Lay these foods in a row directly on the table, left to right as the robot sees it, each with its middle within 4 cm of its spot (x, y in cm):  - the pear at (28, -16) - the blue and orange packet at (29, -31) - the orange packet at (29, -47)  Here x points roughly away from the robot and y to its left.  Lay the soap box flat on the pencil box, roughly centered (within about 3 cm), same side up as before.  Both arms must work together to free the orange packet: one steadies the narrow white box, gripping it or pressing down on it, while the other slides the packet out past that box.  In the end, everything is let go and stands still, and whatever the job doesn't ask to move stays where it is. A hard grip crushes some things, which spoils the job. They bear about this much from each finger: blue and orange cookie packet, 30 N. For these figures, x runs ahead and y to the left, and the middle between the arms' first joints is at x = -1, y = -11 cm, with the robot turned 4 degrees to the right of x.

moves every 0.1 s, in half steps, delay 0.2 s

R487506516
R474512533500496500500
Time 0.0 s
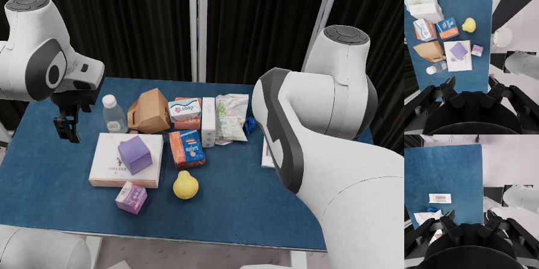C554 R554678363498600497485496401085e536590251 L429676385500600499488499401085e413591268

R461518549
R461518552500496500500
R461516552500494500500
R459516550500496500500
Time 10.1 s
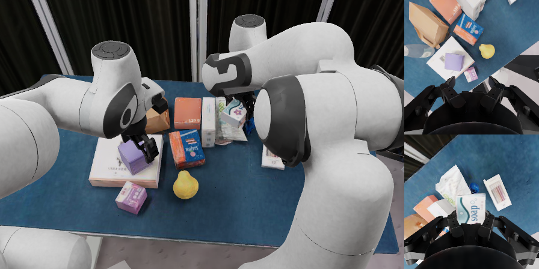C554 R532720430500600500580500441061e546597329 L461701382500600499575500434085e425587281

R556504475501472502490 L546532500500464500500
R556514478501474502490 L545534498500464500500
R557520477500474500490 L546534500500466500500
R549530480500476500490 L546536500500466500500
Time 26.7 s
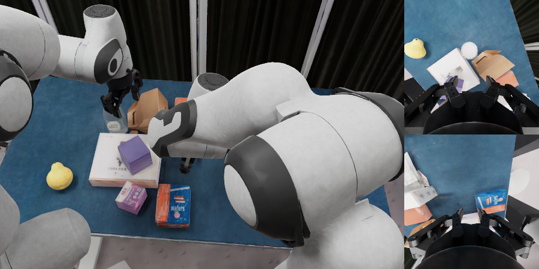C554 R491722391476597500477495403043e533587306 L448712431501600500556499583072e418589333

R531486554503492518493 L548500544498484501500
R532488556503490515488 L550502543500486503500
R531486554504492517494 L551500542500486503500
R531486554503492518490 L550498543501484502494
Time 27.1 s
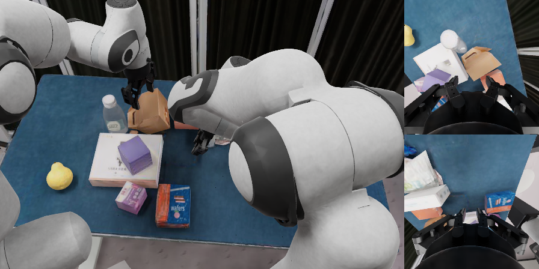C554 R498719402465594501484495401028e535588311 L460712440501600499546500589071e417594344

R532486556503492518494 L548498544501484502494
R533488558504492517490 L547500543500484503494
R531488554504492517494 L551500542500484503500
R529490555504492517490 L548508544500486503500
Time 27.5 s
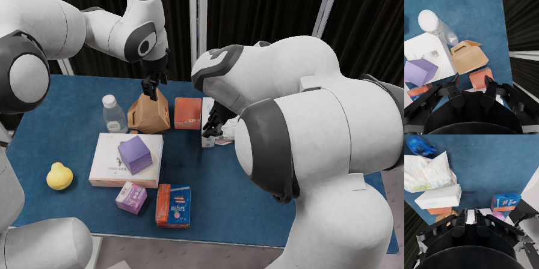C554 R505716414454589501491496401016e538591318 L471713448501600500535500594064e419600353

R527490559504492517494 L547516543500486503500
R516500565504494517489 L542532539500488500500e539540539
R509508565505494514494 L537538535501490502500e545538532
R490526558503496508495 L527548525501494502500
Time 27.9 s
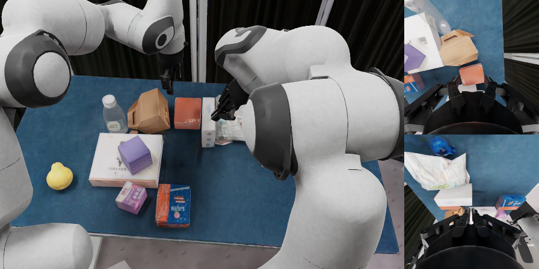C554 R510713425444583501496498400006e541595326 L481717457501600499525500597063e424608362

R475534552 L522554521500496500500
R476524529 L506534515
R486520522 L502526510e525512504
R491518516 L505522507e533506499
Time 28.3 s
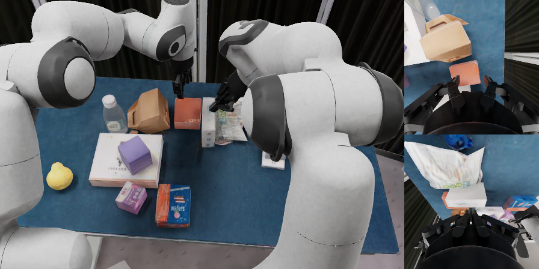C554 R507719435442581500498499400001e541602335 L486728461501600499522501598063e430615367

R487526519 L510532503
R489522515 L505524504
R496512508 L497514510
R502506503 L500510507
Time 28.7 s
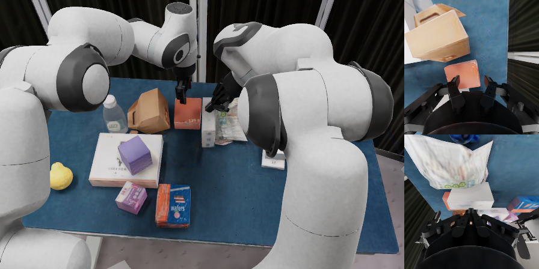C554 R505723438442581500498499400001e541605339 L487734461501600499522501598063e434618368

R501510502 L503514505e525506497
R501512502 L503514505e529506497
R500512503 L505508504
R500510503 L502508503
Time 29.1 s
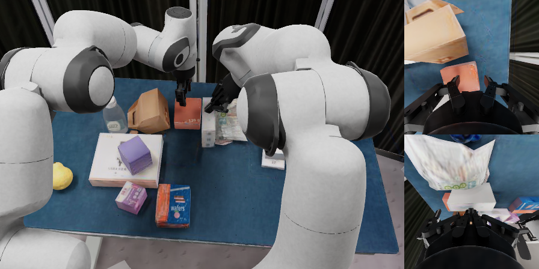C554 R505724438442581500498499400001e540606340 L487738462501600499522501598063e436620370

R500512503 L497512507
R500512503 L499508506
R500510503 Le514498495
R500510503 L501494502e514496492
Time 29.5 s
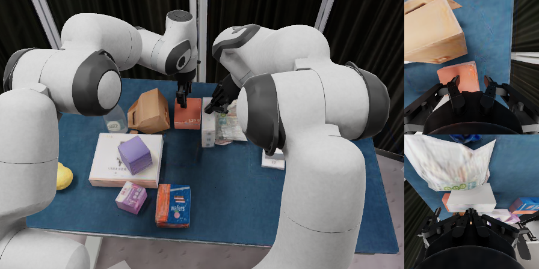C554 R505725438442581500498499400001e540606340 L488740462501600499522501598063e438621370

R500510503 L502492499
R500510503 L500494500
R500510503 L496494501
R500510503 L497496500
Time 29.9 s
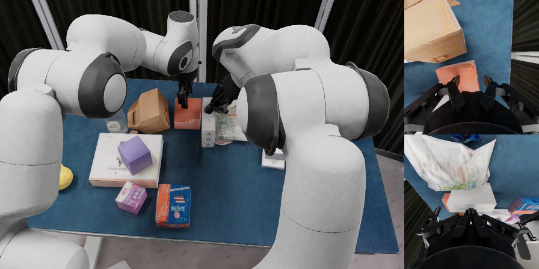C554 R505725438442581500498499400001e540606340 L488740462500600499522500598063e440622369

R500510503 L500496500
R500510503 L500494500
R500510503 L500494500
R501510504 L500494500
R501510504 L500494500
R500510503 L500494500
R500510503
R500510503
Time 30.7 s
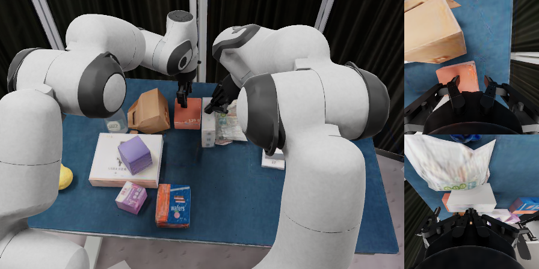C554 R505725438442581500498499400001e540606340 L488740463501600500522500598063e440621369

R501510504
R501510504
R500512503 L511502492
R500512503 L526506484
R500512503 L521510488
R502514503 L506512498e523504494
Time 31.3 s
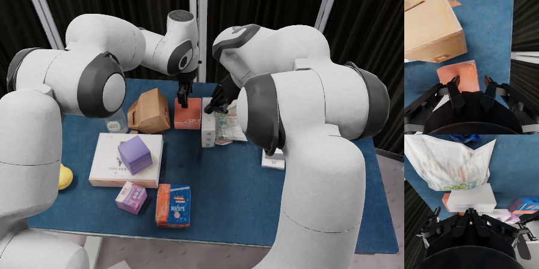C554 R505725438442581500498499400001e540606340 L490740461501600499522501598063e441621369

R502514503 L493516505e519506496
R500516503 L500518500
R500516503 L504518492501500502509
R500514503 L501522492501500502509
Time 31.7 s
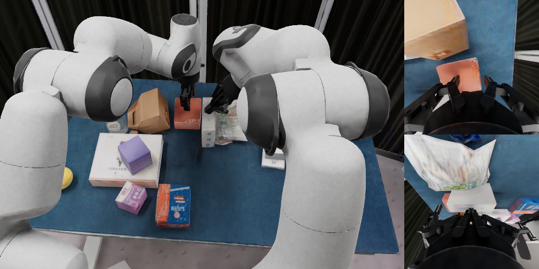C554 R505725438442581500498499400001e540606340 L491742460500600499522501598063e443621368

R500514503 L499522488500500500513
R500516503 L499522491500500500507
R500516503 L497522492500500500511e518504495
R500516503 L498518494500500500506e521504492
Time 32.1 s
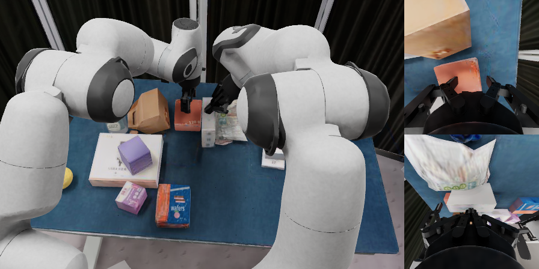C554 R505725438442581500498499400001e540606340 L491745458500600499522501598079e444622368

R500516503 L500514497
R501516502 L502512499
R502516503 L495510486500494500500
R501516502 L492506471502488499500
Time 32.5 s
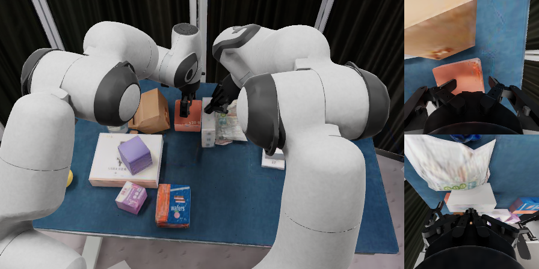C554 R505725438442581500498499400001e540606340 L490747457500600499522501598085e446621366

R500514503 L491504448502486499500
R500514503 L490502434500488500500e522460458
R500516503 L494502431500494500500e525462456
R500514503 L499500435
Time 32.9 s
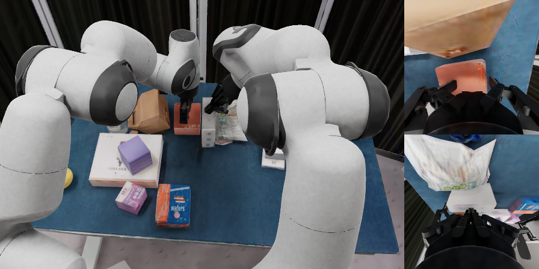C554 R505725438442581500498499400001e541606340 L488748448500600499513501599085e447617363

R500514503 L497500436
R500514503 L492500440501502502500
R501516502 L493502437e512472462
R501516502 L494502436e517472459
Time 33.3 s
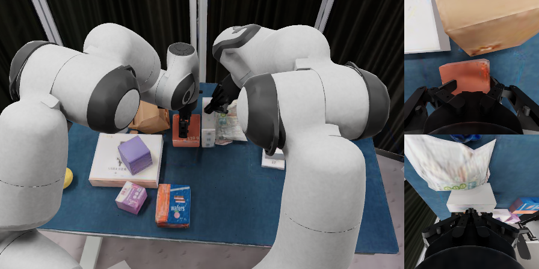C554 R505725438442581500498499400001e541606340 L488748435500600499513501599085e449610355

R501514502 L491502435
R500514503 L490500436
R500514503 L493500437
R500514503 L500500441
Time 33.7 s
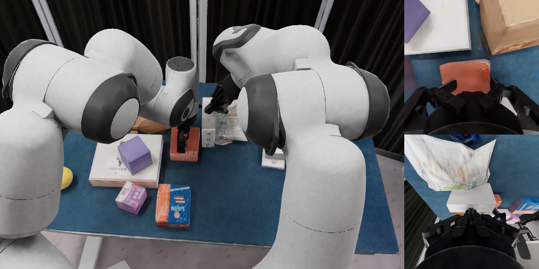C554 R505725438442581500498499400001e541606340 L486748421499600499513501599085e450604348

R501514502 L504500463e515490472
R501514502 L508500473e521494473
R500516503 L512500475
R500516503 L514502468
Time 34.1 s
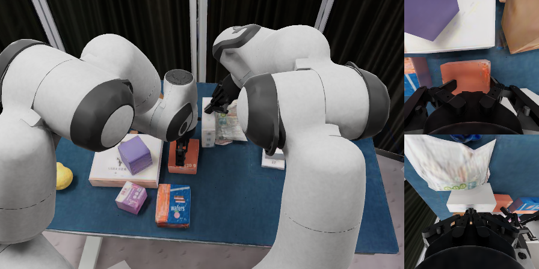C554 R505725438442581500498499400001e541606340 L487748412499600500513501599085e451601342

R500514503 L507500478
R501514502 L504500488
R501514502 L506500491502498499500e516500484
R501516502 L509500489e521500481
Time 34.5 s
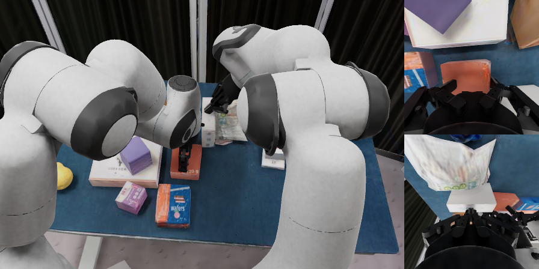C554 R505725438442581500498499400001e541606340 L489748407499600499513501599085e453600339

R501516502 L512502486
R500514503 L509502489
R500514503 L505502494
R500514503 L504502492
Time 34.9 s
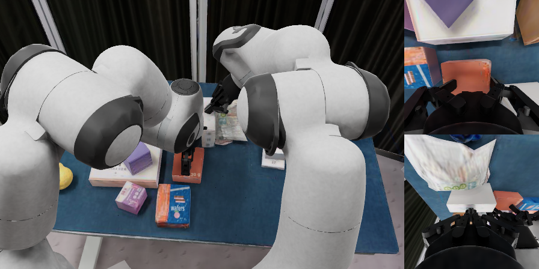C554 R505725438442581500498499400001e541606340 L491748404500600500513500599085e455600337

R501514502 L505500494
R501514502 Le512502489
R501516502 Le511502492
R501516502
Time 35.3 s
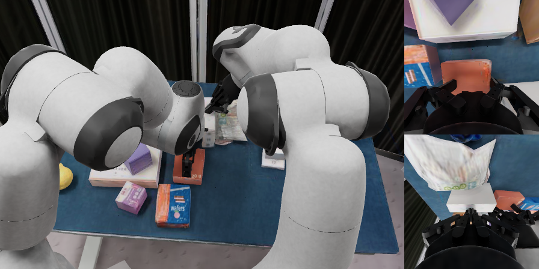C554 R505725438442581500498499400001e541606340 L491748403500600500512500599085e455600336

R501514502 L500504503
R500514503 L498504504
R500514503 L498504504
R500514503 L500504503
R501514502 L500504503
R501514502 L500502503
R501516502 L500502503
R501516502 L500502503
R501514502 L500502503
R500514503 L500502503
R500514503 L500502503
R501514502 L500502503
R501514502
R501514502
R501514502
R501514502
R501514502
R501514502
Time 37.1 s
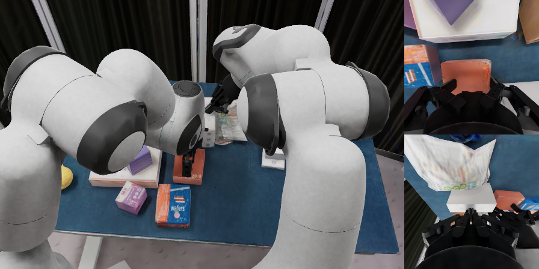C554 R505725438442581500498499400001e541606340 L492748403500600500513500599085e455599334

R501514502 L500480500
R501514502 L500458500
R501514502 L498434497
R501514502 L493426490
R501500502 L488428489
R501486502 L486432488e455468460
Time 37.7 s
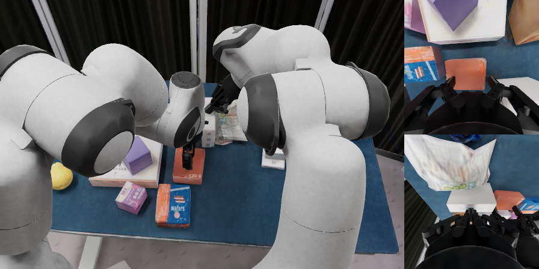C554 R505725438442581500498499400001e541606340 L491737404500600501513499599085e450595330

R507468500503500500499 L484432487e452470463
R512456496503498500499 L485432486
R507472483508488494514 L472436485498502501500
R497494475514480488500 L462440488498506501500
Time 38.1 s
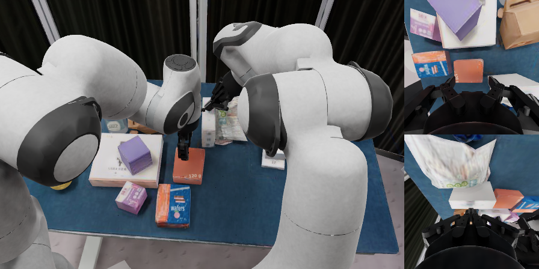C554 R506719438441581501499501400001e540604338 L489723403500600501513499599085e440589324

R485506471515478487507 L450456484498510501500
R485504471515476487500 L443466484498514501500
R491502472514476488500 L434482483500518500500
R491502472514478488505 L433490484499520498500
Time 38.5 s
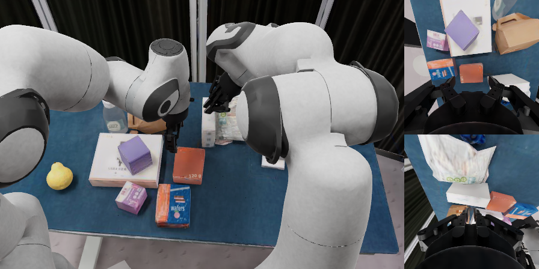C554 R504718433449586500517511402011e539600333 L479713401499600500520500598085e426585319

R487504475514476488510 L433500484499520498500
R488504472514476488508 L435502487500520500500
R489504474514476488508 L435502487500520500500
R491502472512474486500 L435502484500520500500
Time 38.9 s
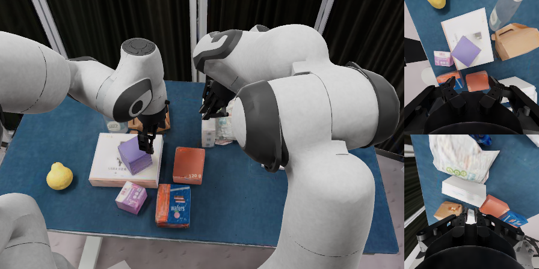C554 R501718427456590500536517408021e537597329 L465713400500600500535500594085e414584316

R489502474511474488509 L434502485500520500500e459500470
R487502475511476488505 L434502485500520500500e463502468
R489504474511476488509 L434502485499520498500
R488502472511474488505 L435502484500520497500
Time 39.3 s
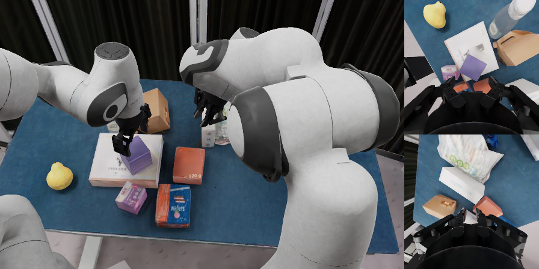C554 R498719422465594500555521419030e535595325 L451713398499600500549501587085e405584311

R487502475509474489508 L435502484502520499500
R489502474508474487500 L434502485500520500500
R489504474508472487510 L436502486500520500500
R488502472508474487505 L435502487500520500500
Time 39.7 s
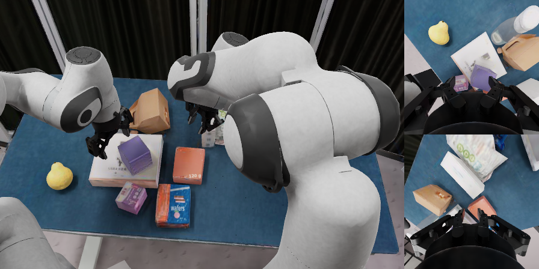C554 R495719416474596500572520433040e533593321 L437714396500600500561500579085e398586306

R489502474506474488509 L435502484500520500500e476508466
R489502474506472488500 L435504484499520498500e480508468
R487504475505472489509 L436506486499520498500
R489508474504474488500 L439508486500518500500
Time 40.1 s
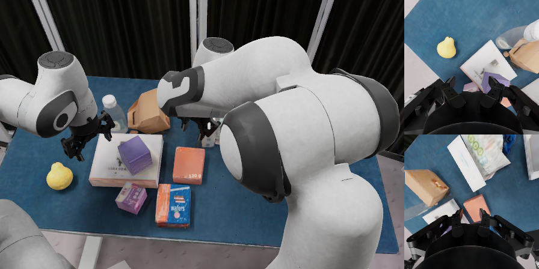C554 R492719411483598500586515451050e532591318 L422715394500600500573500569085e393587300

R488518476504474488507 L439514486500516500500
R485524479504472488500 L442520487500516500500
R485540481503474490506 L443530488500512500500
R485550486503478490500 L447534491500510500500
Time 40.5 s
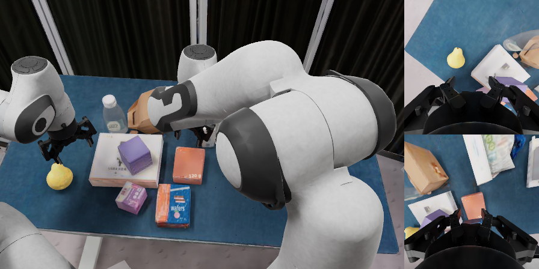C554 R489722405492600500595508470058e530591318 L409718392500600500581500559085e391588297

R494534495501488494500 L472522495
R494528499500492497500 L479520495
R496524501500490497500 L479524495500504500500
R493536497500490497500 L471530493
